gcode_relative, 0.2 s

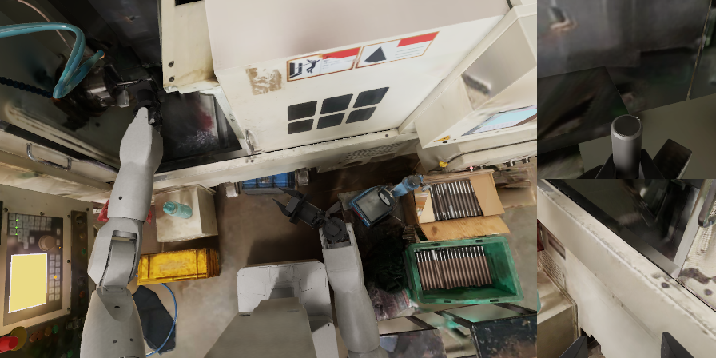R 452 -51 266, 61 74 -30, 79 -60 13, 37. L 903 387 308, 89 29 -34, -35 -3 -94, 11. Base. Head -10 52. Camera 306 -71 1150, 23 6 -97, -9 -99 -8

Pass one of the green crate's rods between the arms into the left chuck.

T1 G91 G1 X0.0 Y0.0 Z0.0 A0.0 B0.0 C0.0 S38.2
T2 G91 G1 X1.8 Y5.9 Z-2.4 A1.1 B0.3 C1.2 S0.0
